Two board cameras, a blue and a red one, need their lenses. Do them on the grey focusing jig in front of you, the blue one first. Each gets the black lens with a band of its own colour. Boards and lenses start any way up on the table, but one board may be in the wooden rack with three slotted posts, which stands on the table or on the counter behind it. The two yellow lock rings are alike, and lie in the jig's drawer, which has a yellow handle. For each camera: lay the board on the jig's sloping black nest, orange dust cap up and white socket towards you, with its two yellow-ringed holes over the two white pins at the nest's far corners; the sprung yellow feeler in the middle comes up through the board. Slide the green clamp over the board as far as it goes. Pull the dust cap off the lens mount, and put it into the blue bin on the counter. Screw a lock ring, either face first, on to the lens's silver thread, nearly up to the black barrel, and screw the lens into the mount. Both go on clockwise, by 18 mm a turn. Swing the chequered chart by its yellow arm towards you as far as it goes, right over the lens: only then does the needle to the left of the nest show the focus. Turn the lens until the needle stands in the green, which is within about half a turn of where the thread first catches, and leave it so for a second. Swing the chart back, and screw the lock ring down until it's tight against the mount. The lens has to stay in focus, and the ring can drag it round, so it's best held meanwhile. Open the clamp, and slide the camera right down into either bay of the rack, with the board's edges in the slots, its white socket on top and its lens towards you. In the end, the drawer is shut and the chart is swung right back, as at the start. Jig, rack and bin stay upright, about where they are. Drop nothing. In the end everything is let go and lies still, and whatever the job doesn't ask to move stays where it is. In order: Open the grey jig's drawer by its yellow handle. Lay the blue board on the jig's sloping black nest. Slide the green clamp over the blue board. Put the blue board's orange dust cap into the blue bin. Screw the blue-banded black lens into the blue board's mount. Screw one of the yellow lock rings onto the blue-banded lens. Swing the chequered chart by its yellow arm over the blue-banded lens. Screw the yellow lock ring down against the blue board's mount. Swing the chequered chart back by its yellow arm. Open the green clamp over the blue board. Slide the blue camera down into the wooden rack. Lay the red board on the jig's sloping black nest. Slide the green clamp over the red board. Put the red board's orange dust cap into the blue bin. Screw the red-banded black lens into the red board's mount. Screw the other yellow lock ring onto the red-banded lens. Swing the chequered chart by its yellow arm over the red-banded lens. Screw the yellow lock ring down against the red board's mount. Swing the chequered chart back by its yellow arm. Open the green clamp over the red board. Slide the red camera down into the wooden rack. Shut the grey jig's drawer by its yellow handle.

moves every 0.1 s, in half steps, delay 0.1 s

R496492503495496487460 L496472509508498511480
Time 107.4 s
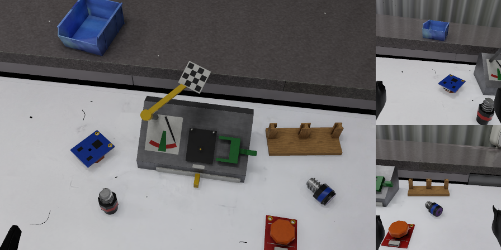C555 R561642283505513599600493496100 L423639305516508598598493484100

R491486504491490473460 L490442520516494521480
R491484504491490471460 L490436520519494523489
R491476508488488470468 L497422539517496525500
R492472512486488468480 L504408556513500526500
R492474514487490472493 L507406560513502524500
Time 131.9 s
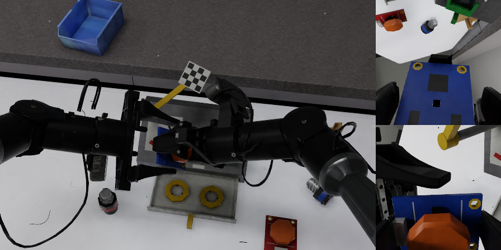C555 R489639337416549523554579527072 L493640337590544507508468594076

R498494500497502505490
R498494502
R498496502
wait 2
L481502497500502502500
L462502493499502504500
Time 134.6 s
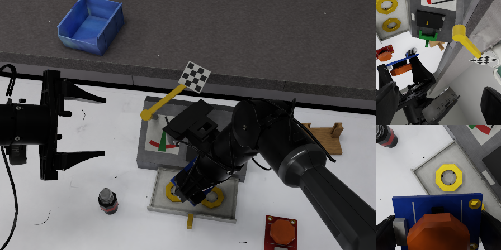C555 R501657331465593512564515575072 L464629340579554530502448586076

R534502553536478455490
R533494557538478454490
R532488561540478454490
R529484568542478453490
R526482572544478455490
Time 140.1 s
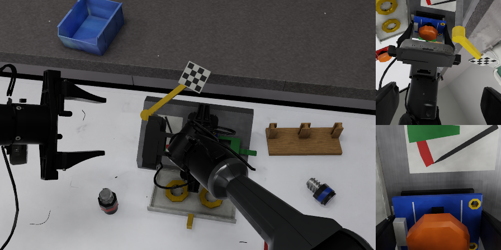C555 R506670357508584554516446583072 L464629341579554530502448586076

R499504504
R499506506
R499508506
R499506504
hold
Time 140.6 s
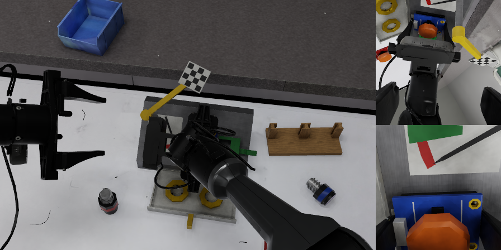C555 R506671358508584554515446583072 L464629341579554530502448586076

hold
hold
R500504502
R501504504
R501508504
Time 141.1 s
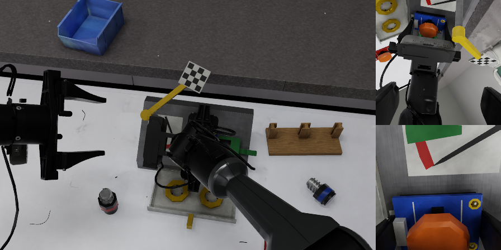C555 R506672358508584554516446583072 L464629341579554530502448586076

R503510504
R502506502
R500506500
R500506500
R500506500
R500506500
R500506500
R500506500500500500516
R500506500500500500516
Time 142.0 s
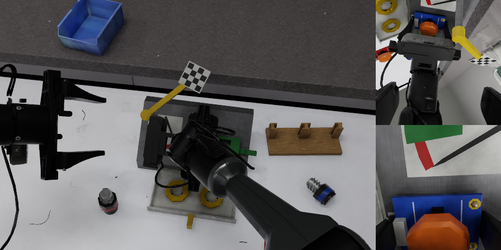C555 R506672359508584554516446583072 L464629341579554530502448586076

R500506500500500500514
R504504501
R504502501
R504502501
R504502501
R501496486496500499500
R501488471495500497500
R504474465
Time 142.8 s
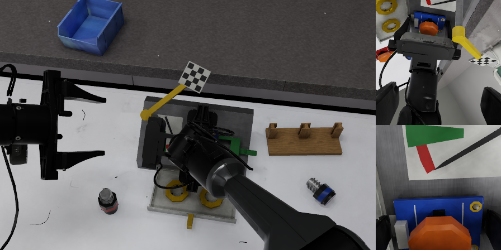C555 R506673358508584554516446583086 L464629341579554530502448586076

R503456461
R523450469499504494500
R538454475500506490500
R561462478501508486500
R572468480501510484500
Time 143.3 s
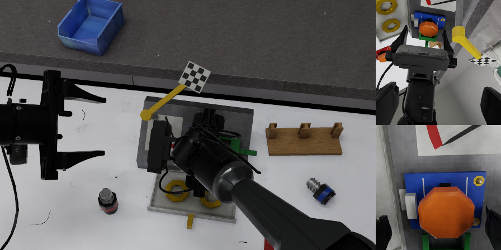C555 R510669354512585552514447583087 L464629341579554530502448586076

R572472482501512486500
R564472484500512488500
R554472484500510490500
R546474483500508492500
R540476484500508492500
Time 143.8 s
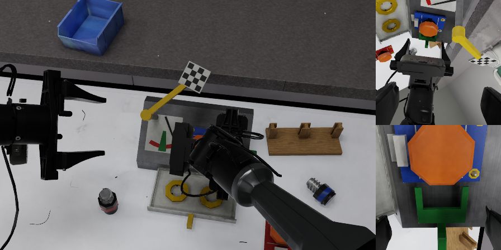C555 R521667352520584551514446583087 L464629341579554530502448586076

R534478485500506492500
R526480489501506494500
R524478487499506494460
R522478488499506496460
R524478485499506496460
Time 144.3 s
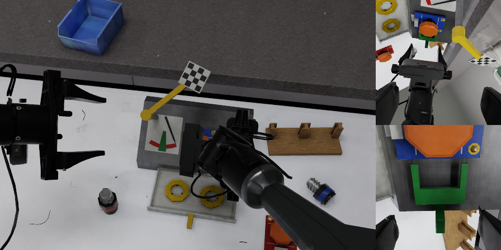C555 R526666351523583551514445583074 L464629341579554530502448586076

R523478483499506496477
R520482486499506496489
R514482489499504496500
R510484490499504496500
R508484490499504496500
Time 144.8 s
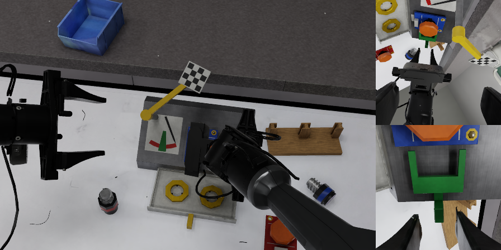C555 R529665350524583551515445582031 L464629341579554530502448586076

R508486490499504496500
R508486490
R507486493
R503492495
R500496498
hold
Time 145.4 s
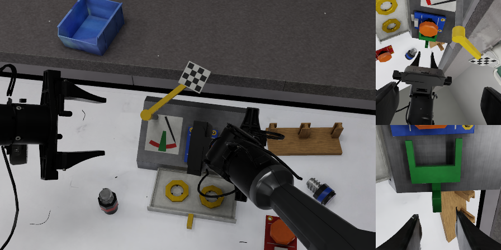C555 R530663349527583550516445582031 L464629341579554530502448586076

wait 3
R500506510502498500500
R500512520504498501500
R503524526
R503536528
R507540525498498500500
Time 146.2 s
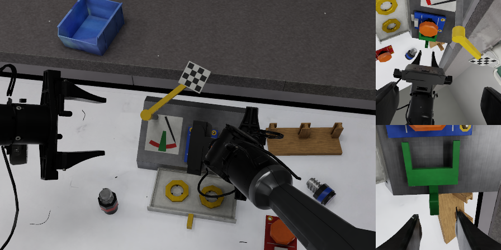C555 R530663350527582551515444582031 L464629341579554530502448586076

R508538521
R505524515
R500512512
R500506510500500502476
R500504508500500502476
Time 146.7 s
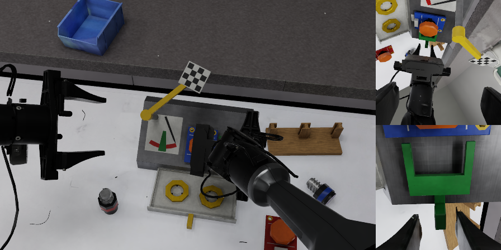C555 R532669352527582550515445582025 L464629341579554530502448586076

R500504508500500502489
R499506506
R499506506
R499506504
R485500505
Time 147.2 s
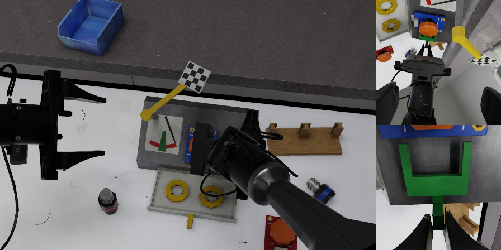C555 R532669352527582550515445582010 L464629341579554530502448586076

R470498504
R470498504
R467498506
R467498506
R467498506
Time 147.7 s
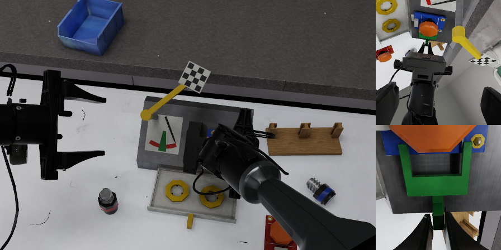C555 R528669353527583549515446582010 L464629341579554530502448586076

R472498505
R474500505
R475502507
R475502507
R475504507
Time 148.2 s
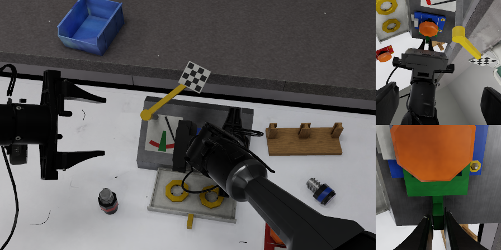C555 R524669353527583549515446582010 L464629341579554530502448586076

R481504506
R481504506
R483504507503496504500
R483504507503496504500
R483504507503496504500
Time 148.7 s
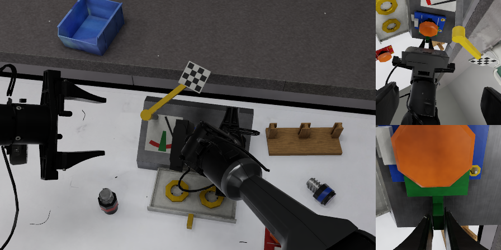C555 R523669353529583548516446583010 L464629341579554530502448586076

R483504507503494504500
R483502507503494504500
R483504507503494504500
R481504506503496506500
R481504506503496506500
R481504506503494506500
R483504507503494504500
R483504507503494504500
R481502506503494506500
R481504506503496506521 L500498500533520514500
R481504508503496506521 L500498500564540529500
R485502505503496504513 L500500500591556540500
R495494497 L500498502602562542500
R501492496 L500496502604564544500
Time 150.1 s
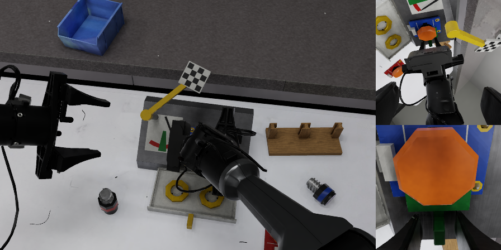C555 R521671355526583550515445582030 L464630341578554531522430568076

R501492496 L501496504606564543500
R499486482498502498500 L501494504606564543500
R494478467496504499500 L502494502606566543500
R502474457492506500527 L492508479570552536487
R515476452488508502527 L481524455536538530487
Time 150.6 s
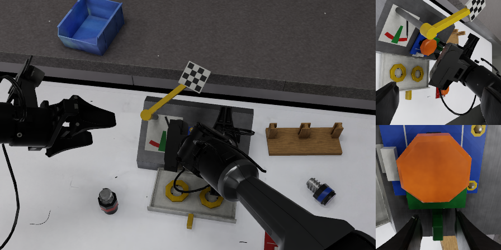C555 R520668354526582551515445582036 L464630342577554534562423484073

R533484451485512507514 L473526430511526526493
R545488449481514508500 L468522415507520525500
R552494452481514508500 L470514414506518523500
R564496449478516512500 L468514416509516525500
R573498444477518517500 L466518417511514526500
